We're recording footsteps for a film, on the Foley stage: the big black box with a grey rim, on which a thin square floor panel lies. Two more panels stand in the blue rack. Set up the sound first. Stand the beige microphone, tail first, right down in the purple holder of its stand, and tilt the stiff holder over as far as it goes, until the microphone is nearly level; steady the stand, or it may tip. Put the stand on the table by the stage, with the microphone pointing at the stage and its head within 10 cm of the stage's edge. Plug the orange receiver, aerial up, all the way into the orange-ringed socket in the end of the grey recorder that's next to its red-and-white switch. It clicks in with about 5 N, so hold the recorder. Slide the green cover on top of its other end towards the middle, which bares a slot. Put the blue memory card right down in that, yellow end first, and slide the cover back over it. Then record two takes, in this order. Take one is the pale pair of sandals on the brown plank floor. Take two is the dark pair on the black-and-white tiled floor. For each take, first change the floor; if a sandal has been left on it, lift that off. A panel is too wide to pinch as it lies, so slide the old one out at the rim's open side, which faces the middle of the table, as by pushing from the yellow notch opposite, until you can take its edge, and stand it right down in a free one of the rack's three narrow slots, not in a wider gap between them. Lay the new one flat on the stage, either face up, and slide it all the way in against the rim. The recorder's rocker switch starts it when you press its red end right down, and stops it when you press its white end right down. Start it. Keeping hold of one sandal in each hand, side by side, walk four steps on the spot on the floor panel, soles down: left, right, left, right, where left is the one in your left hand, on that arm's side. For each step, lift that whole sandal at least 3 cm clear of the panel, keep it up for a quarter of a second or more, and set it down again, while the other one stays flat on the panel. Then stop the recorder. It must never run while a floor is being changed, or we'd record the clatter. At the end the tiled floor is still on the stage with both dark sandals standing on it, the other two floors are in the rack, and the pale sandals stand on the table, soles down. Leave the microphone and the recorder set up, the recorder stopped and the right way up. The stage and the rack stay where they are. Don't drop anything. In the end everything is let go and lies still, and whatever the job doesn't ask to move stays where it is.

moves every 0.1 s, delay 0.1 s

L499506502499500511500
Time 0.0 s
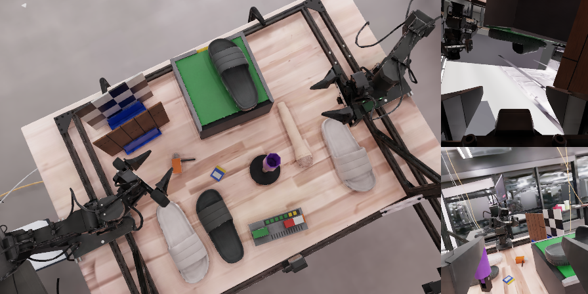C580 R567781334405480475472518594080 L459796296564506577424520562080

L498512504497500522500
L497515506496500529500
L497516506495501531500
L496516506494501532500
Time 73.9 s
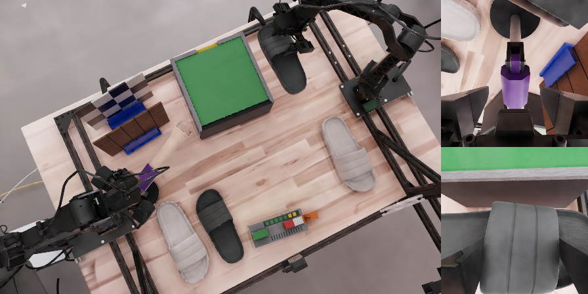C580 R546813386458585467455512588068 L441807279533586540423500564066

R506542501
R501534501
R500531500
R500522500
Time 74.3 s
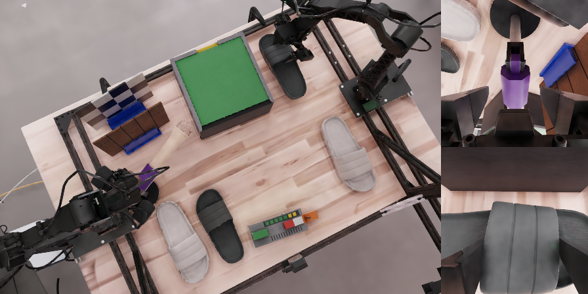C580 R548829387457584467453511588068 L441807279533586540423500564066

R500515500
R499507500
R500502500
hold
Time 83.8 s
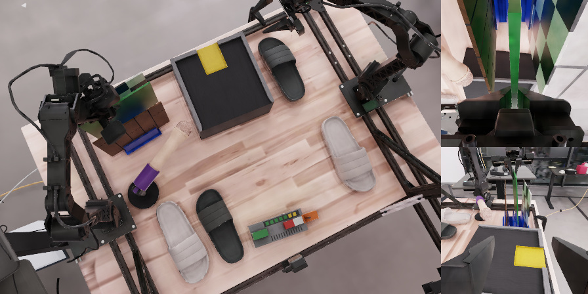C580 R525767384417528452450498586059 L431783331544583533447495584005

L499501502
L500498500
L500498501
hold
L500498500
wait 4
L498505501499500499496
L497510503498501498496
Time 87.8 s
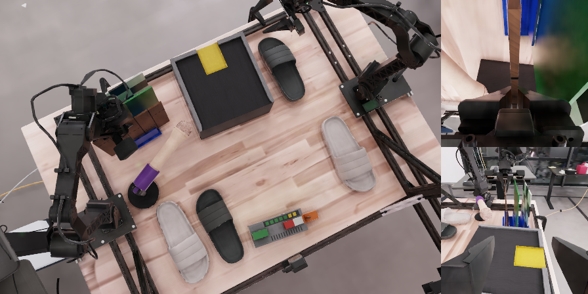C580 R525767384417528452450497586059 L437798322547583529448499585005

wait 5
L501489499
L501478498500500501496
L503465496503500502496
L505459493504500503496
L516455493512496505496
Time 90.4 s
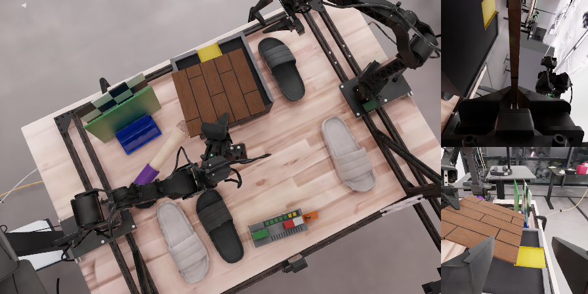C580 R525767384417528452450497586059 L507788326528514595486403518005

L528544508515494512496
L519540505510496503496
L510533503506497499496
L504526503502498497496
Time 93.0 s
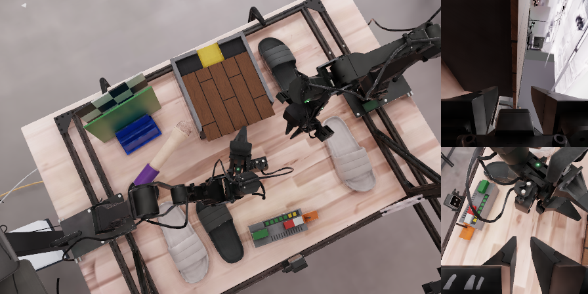C580 R548788307466578447436521574013 L519814321518518597494402520043

R508522445512505491489 L497499504461498486506
R505524445512506492493 L497500503461498487505
R502524445511508496500 L498498502461499487507
R501525445510510498500 L498498503462499487500
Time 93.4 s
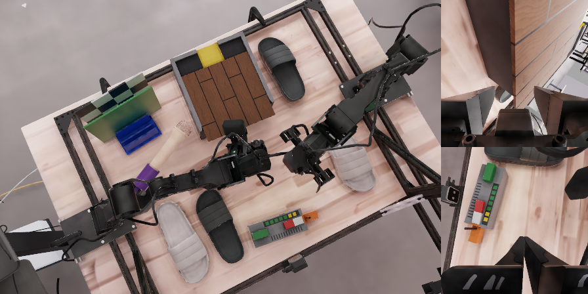C580 R551798285473589463443516581000 L518815323522562575476429566051

R500525445509511500500 L498498503462499487500
R499525445508512502500 L498499502461499487500
R498523450505511505500 L498499502468499489500
R498521454503510506500 L498502502476499492500
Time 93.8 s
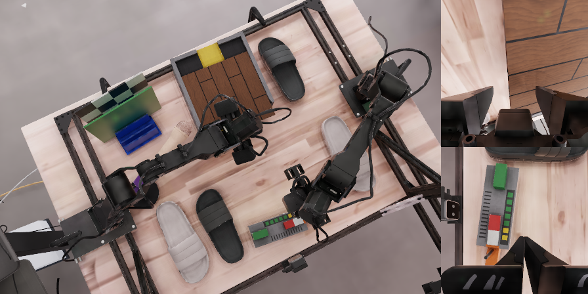C580 R551808263469593479456505590000 L517814325534587536465476591054

R498516467502508505500 L498505504488500497500
R498510477501506504500 L498506506495500499500
R498505489500503502500 L494506513
R499502496 L492504519
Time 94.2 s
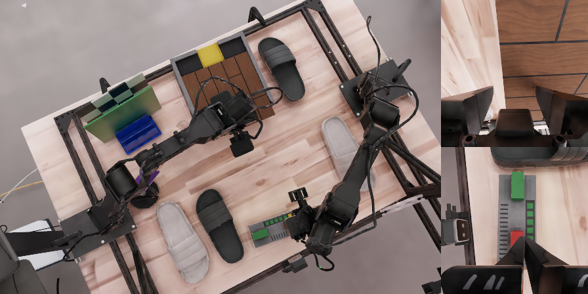C580 R551814250461591485465500594000 L516815327539590522463493593054

L489503524
L489503524
L490503522
L491504520
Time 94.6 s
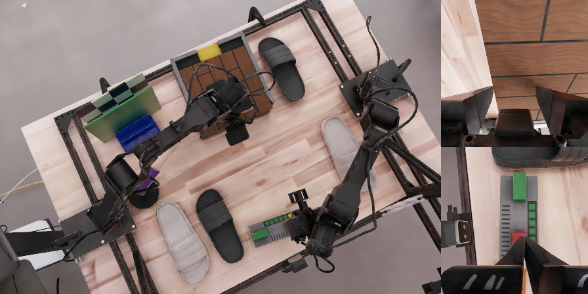C580 R551815250461591485465500594000 L513815335539589521463494593054

L491504517
L491504517
L495504510
L498503503
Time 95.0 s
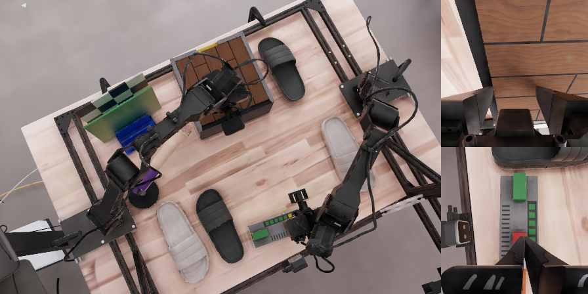C580 R551815250461591485465500594000 L510815342540589521464494593054

L498504501
L498504501
L498504501
L498504501
L498504501
L498504501
L500494496
L503485490
L500473478500497503500
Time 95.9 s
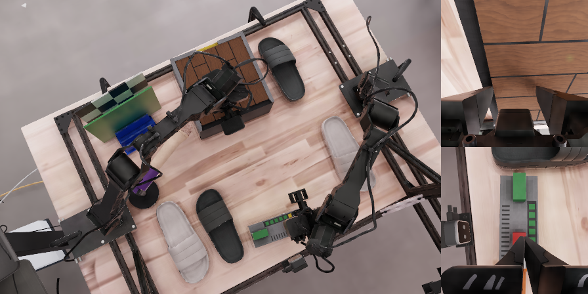C580 R550815250461591485465500594000 L510814341538590521464494593055

L497466467499494503500
R499511499 L487478454498490506507
R499523500 L481492447498487508507
R500531500 L478504444499487508509
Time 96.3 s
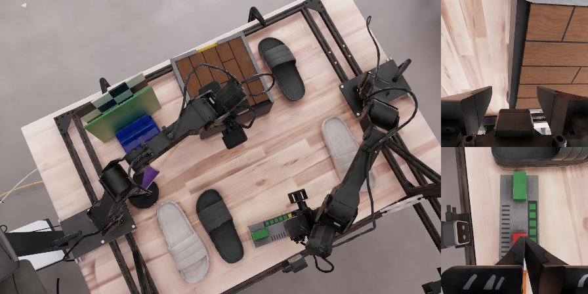C580 R550817250461591485465500594000 L507803327531592523455493589059

R500532500 L479507444500487507505
R500528499 L478510444500489506507
R500525500 L478510444501490504500
R500519500 L478511444502493502506
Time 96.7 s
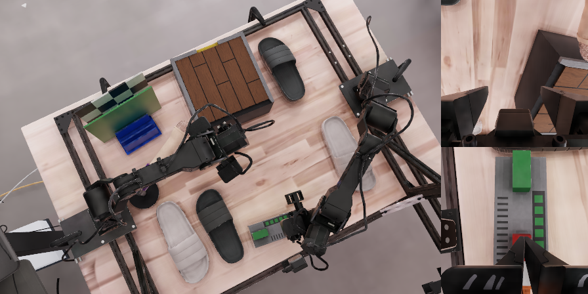C580 R550829250461591485465500594000 L498805304518594528442487580068

R500515500 L478511444503495502500
R500508500 L479512444503497500506
R501504501 L479512444503498499500
R501503502 L479513444503500497505
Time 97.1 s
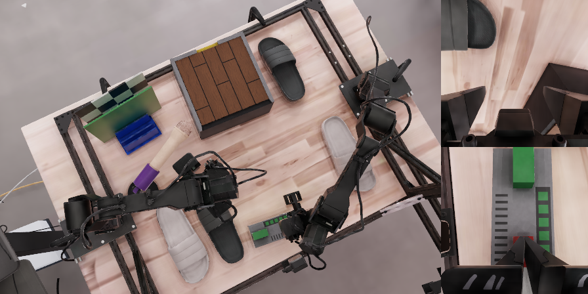C580 R550833250460590484466501594000 L490809281515593533437483576075

R501503501 L480513444502503495500
R501504501 L480514444501505494500
R501503501 L480514444500506493500
R501502501 L480514444499509491500
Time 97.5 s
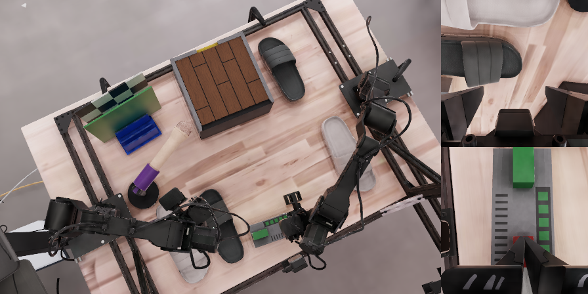C580 R550833250460590484466501594000 L481814258523591535440485579079

R501502501 L480513443498510490500
R501503501 L482512448497510491500
R501502501 L484510454496510491500
R501503501 L488507467497507493500
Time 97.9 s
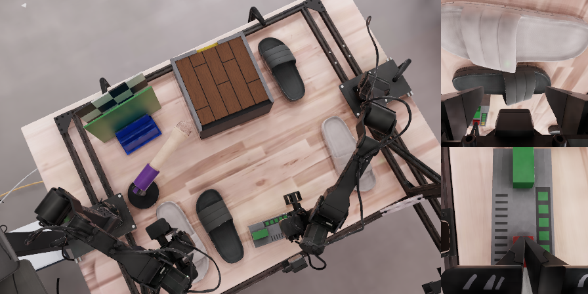C580 R550833250460590484466501594000 L474819239537588529448494585079

R501503501 L492505476498505495500
R501503501 L496502489499502498500
R501503501 L499501497
R501503501
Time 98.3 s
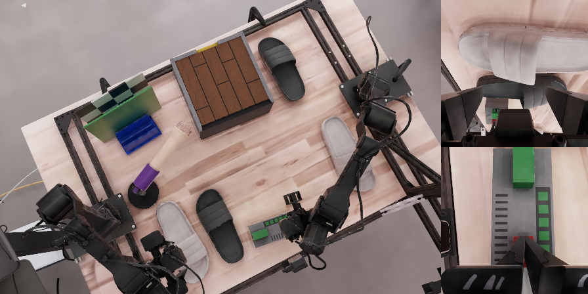C580 R550833250460590484466501594000 L471821229546586523455500589079

R501503501
R501503501
R501503501
R501503501
R501503501
R501488501
R501473501
R515464513502501499523
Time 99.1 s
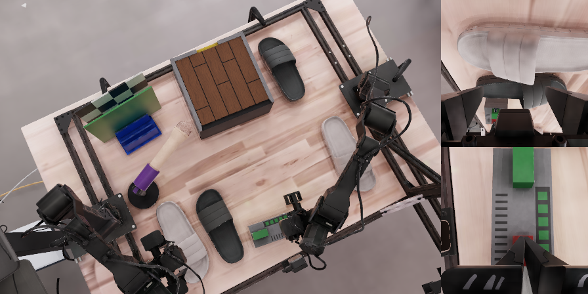C580 R550833250460591485466501594000 L471821229546586523455500589079

R530463526503503499523
R542476537504504500538
R547486541503503500523
R548494542503502500530
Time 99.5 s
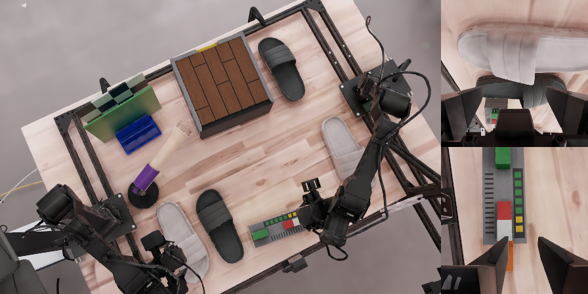C580 R560819259461592490468497595030 L471821229546586523455500589079

R548496542502501500519
R548499542501499501528
R549501542500497501519
R548502542499495501514
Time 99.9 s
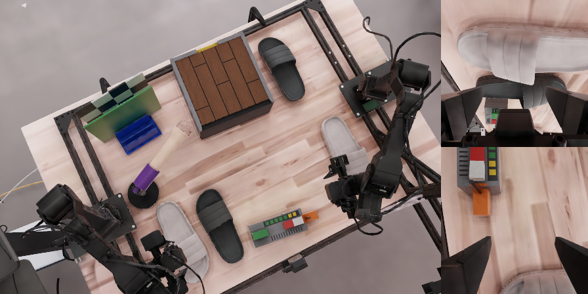C580 R583817278461592493468494595071 L471821229546586523455500589079

R549503541498494500505
R545504538497493499500
R542503535496492499500
R530502526496493499500
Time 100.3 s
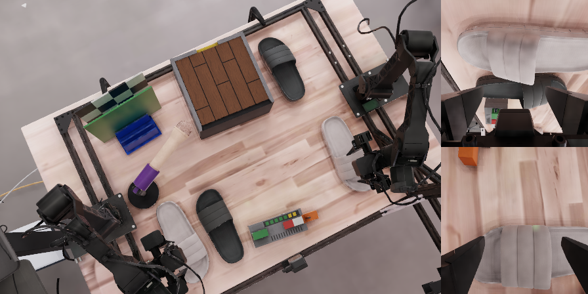C580 R602818294462592487460496592079 L471821229546586523455500589079

R522502518497494499500
R510500508499497499500
R504499502
hold
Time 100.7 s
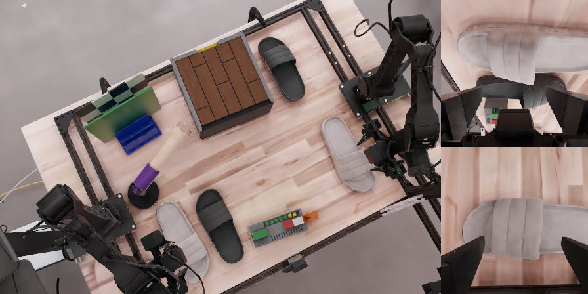C580 R609819300464592482454499589079 L471821229546586523455500589079

hold
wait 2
R495510498 L505510502
R491521496 L510519505
R489527495 L513525506
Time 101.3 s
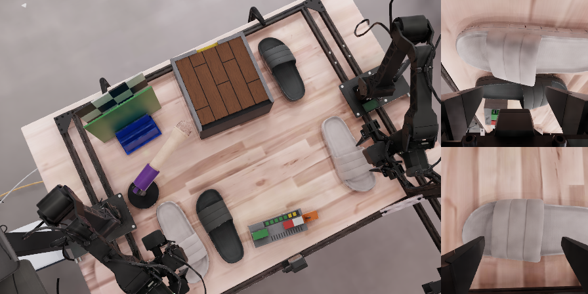C580 R608821300464592482455500589079 L472823230546586523455500589079

R490526495 L512524506
R496520494501500501500 L509519501501500500500
R501515493503500502500 L505515495503500501500
R502514497507500504500 L501515496507500504500
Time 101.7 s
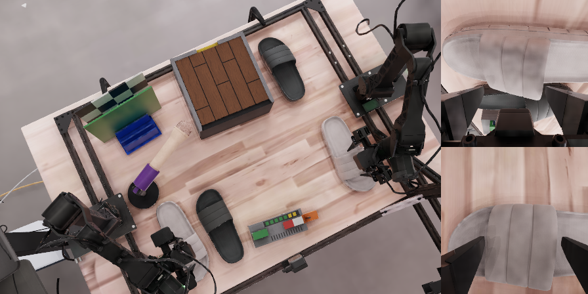C580 R605830297464592483454498589079 L476832231545586524455499590079

R499515500510500505500 L500515500510500505500
R499509501507500503493 L500510502507500504493
R500502500502500501493 L500503501502500501493
R500499500500500500486 L500500500500500500486
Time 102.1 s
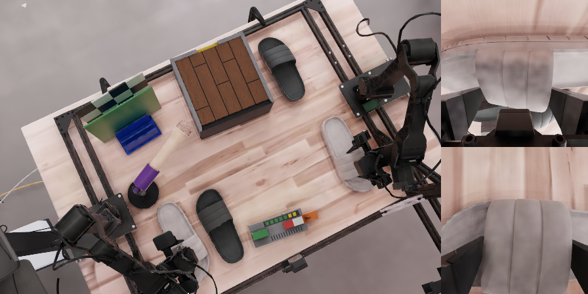C580 R606835297460591492454487588077 L477836230541585532456488589076

R500500500500500500486 L500500500500500500486
R499499499499500500486 L500499500500500500486
R500499499500500500493 L500500500500500500493
R500500501500500500493 L500500500500500500493
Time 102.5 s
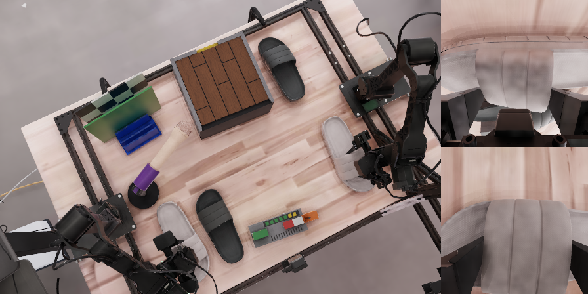C580 R606835297460591492454488588075 L477836230541585532456488589074

R500500500500500500493 L500500501500500500493
hold
hold
hold
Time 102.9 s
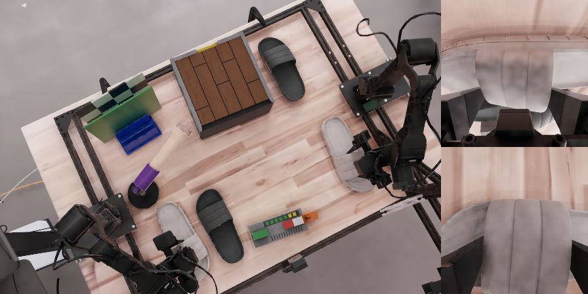C580 R605835297460591492454488588075 L477836231541585532456488589074

hold
R500488500 L499486500
R500475500 L499472500
R494463503500502500490 L502457507500501501490
R488459507 L505451513500502501490
R475462513500505500490 L512452527499506502490
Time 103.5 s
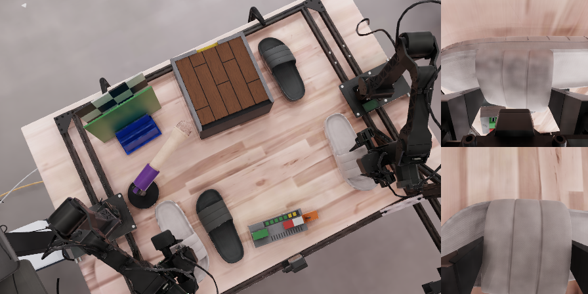C580 R604824298460591493456488589075 L477824232541586532456488589074

R466466518501507499490 L516457539499509503490
R459471523501509499490 L520462547500512502490
R457474524501509499490 L521466549500514500490
R456478525501509499490 L522470551501516499490
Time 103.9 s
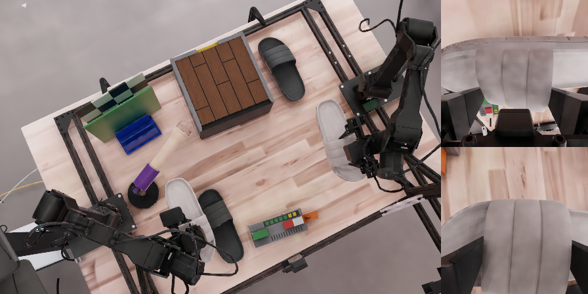C580 R590811305460592498465487593075 L484808248541588525468488594074

R455479525500508500490 L522472552502517499490
R455480527500507500490 L521474554503516499490
R455480527500506500490 L519476555504516498490
R454481527500504500490 L517480557504513498490
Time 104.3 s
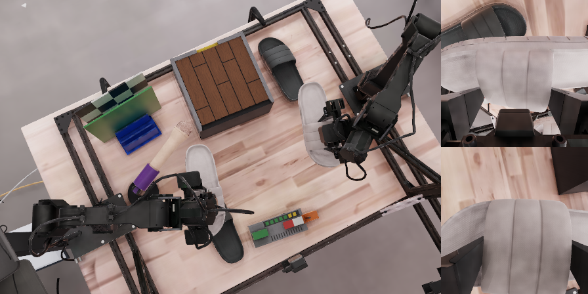C580 R571803316460592502476487596075 L492797269546587517490486599074

R454483528500503500490 L515481558503509497490
R455484529 L511484560501503497490
R455485529500499499490 L508486561501498498490
R454486529500496499490 L505489561500493498490
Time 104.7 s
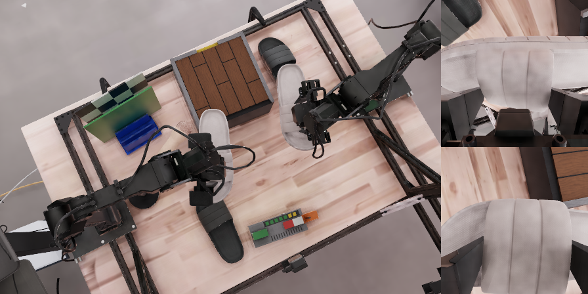C580 R553796327461592504479487597075 L498791292550585514499484599074

R454487530500495500490 L503491562499491498490
R455490530500493500490 L500496563498488499490
R455492530500491501490 L498498563499486499490
R458498528500490501490 L494505561499484500490
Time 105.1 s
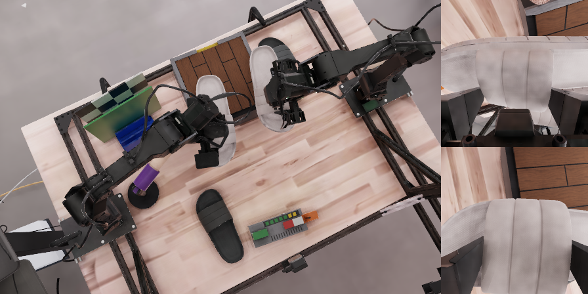C580 R535791339461592501472487595075 L499789317549585520485486598074

R461502526500489501490 L491510559498483500490
R471511519500491501490 L492519544498487500490
R480518513499494501490 L494524531499491501490
R491522505499497500490 L497526514500496501490
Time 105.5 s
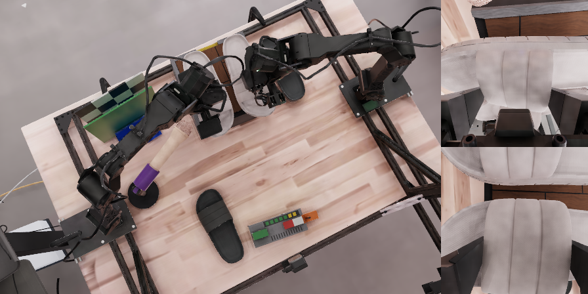C580 R521794349460591495460487591075 L496795338544585527465488593074

R497522501 L498525506
R500517500 L500520501
R500513500 L500514501
R500506500 L500506500
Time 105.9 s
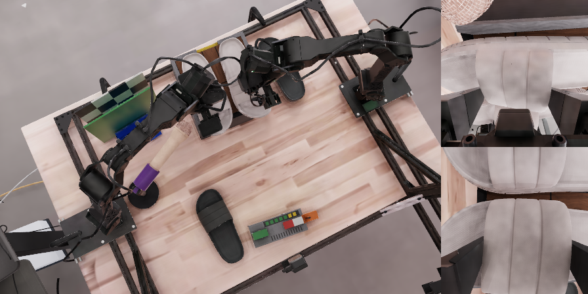C580 R519801349460591494459488590075 L495804340543586528463488592074

L500503500
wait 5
L500500500
hold
L500487500
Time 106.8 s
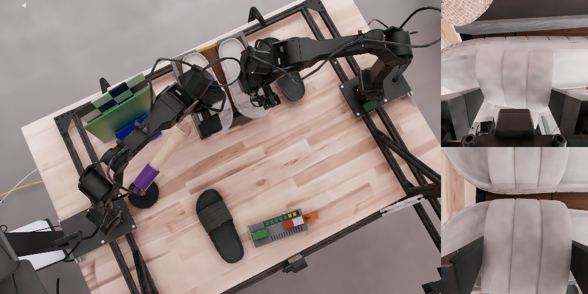C580 R519802350459591494458488590075 L495804340543585529463487592074

L500473500
L499465500
L499464500
L499478500
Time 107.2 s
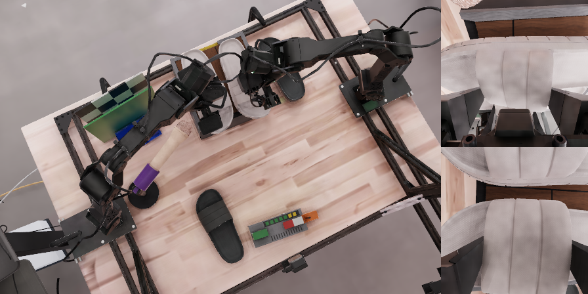C580 R519802350459591494458488590075 L495795340543586528464488592074

L500491500
hold
hold
L500510501
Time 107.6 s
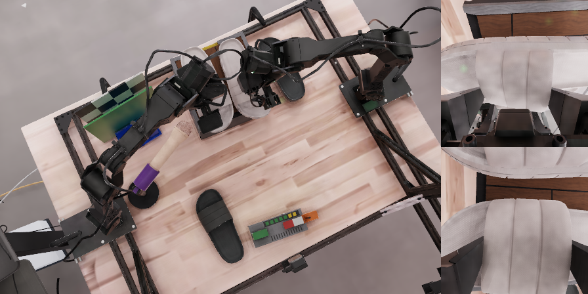C580 R519802350459591494458488590075 L495792340543586528464488592074

L500524501
L501530500
L501527501
L500517501
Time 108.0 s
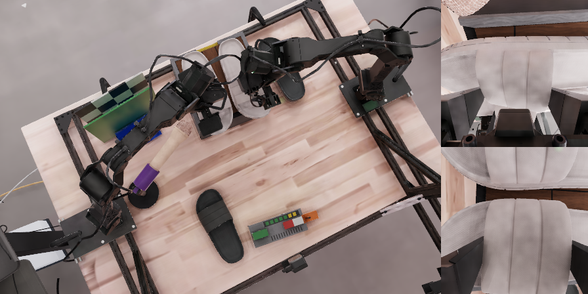C580 R519802350459591494458488590075 L495801340543586528464488592074

L500508501
L500503500
hold
R500488500
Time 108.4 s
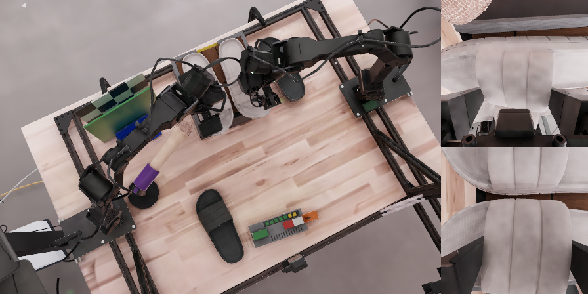C580 R519802350459591494458488590075 L495804340543585529463487592074

R500473500
R499465500
R499465500
R499479500
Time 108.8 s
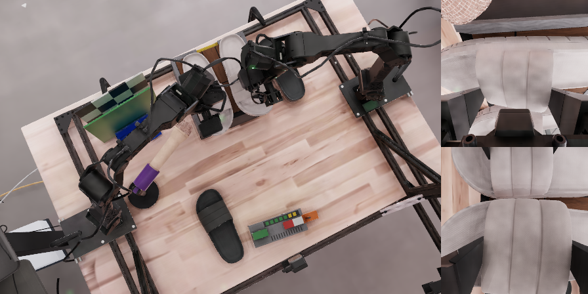C580 R520793349460592494458488590075 L495804340544585529463487592074

R499492500
hold
R499498500
R499511500
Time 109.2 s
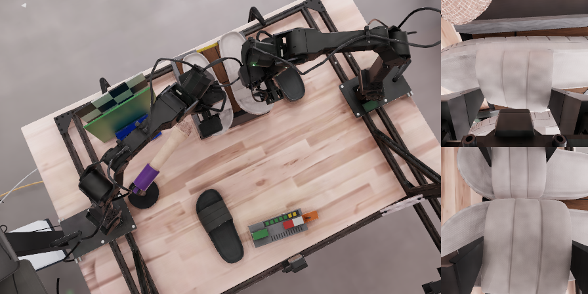C580 R520790349460592494458488590075 L495804340544585529463487592074

R499524500
R500531500
R500528500
R500518500
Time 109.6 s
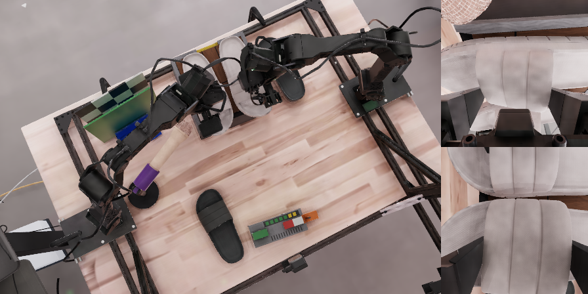C580 R519799349460592494458488590075 L495804340544585529463487592074

R500511500
R499503500
R500501500
L499486500
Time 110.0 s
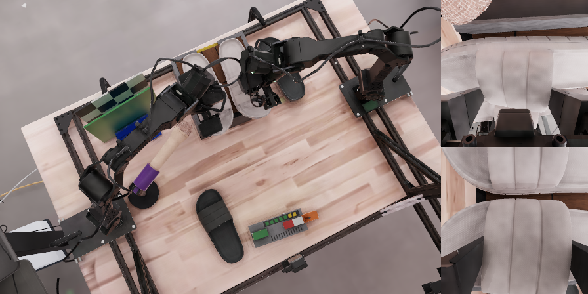C580 R519802349459591494458488590075 L495804340544585529463487592074

L500473499
L500464500
L500464500
L500478500
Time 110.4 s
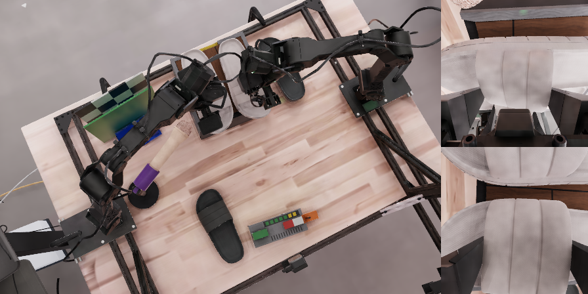C580 R519802349459591494458488590075 L495795340543586528463488592074

L501491501
hold
hold
L500510500
